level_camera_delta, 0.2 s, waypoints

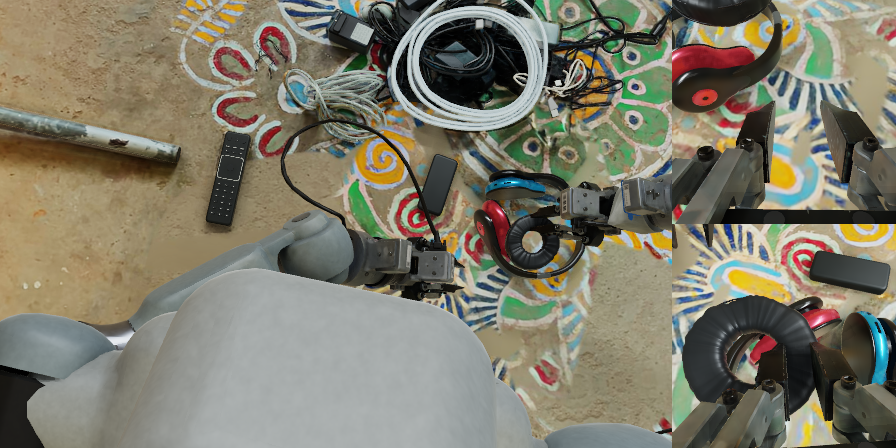R 298 1258 212, -64 77 0, 1 1 100, 16. L 187 1267 131, 72 69 -4, -6 0 -100, 29. Camera 1373, 0 99 17, 100 0 0

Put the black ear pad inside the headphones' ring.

R540572524501502500496 L604526509500501502499
